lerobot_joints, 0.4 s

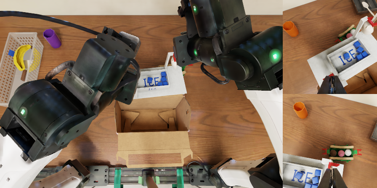R joints 32 92 118 -76 9 10, 341 -77 380, 62 19 -76, 30 -95 1, 3. L joints -43 77 104 -74 -13 -14, 259 69 383, 65 -26 -72, -38 -92 -1, 4. Camera 61 33 788, 33 -1 -94, 0 -100 1
{"right_j1.pos": 32.2, "right_j2.pos": 91.6, "right_j3.pos": 118.4, "right_j4.pos": -75.9, "right_j5.pos": 9.0, "right_j6.pos": 10.4, "right_grip.pos": 3, "left_j1.pos": -43.1, "left_j2.pos": 77.1, "left_j3.pos": 104.4, "left_j4.pos": -74.2, "left_j5.pos": -13.2, "left_j6.pos": -14.1, "left_grip.pos": 4}

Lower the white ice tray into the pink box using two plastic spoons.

{"right_j1.pos": 32.7, "right_j2.pos": 89.9, "right_j3.pos": 117.1, "right_j4.pos": -76.0, "right_j5.pos": 9.1, "right_j6.pos": 11.5, "right_grip.pos": 0, "left_j1.pos": -43.5, "left_j2.pos": 76.5, "left_j3.pos": 103.3, "left_j4.pos": -73.7, "left_j5.pos": -14.7, "left_j6.pos": -14.8, "left_grip.pos": 0}
